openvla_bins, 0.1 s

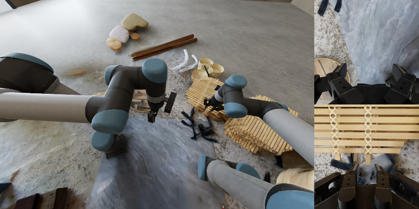R 373 28 709, 2 47 88, 83 48 -27, 30. L -5 50 536, 0 55 84, -36 78 -51, 85. Camera 792, -1 -54 -84

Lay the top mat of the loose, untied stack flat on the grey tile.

129 132 137 128 129 128 89 128 128 128 128 128 128 255
